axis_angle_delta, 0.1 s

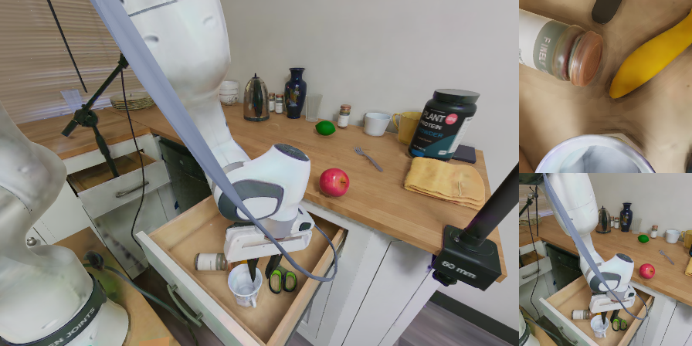R 313 -175 -121, -18 10 -98, 84 -51 -20, 31. Camera 72 -375 376, 66 54 -53, 63 -78 -1

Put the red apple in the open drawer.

position: 1.4 -0.6 6.1; rotation: -0.18 -0.82 0.55 0.9; gripper: 7.1
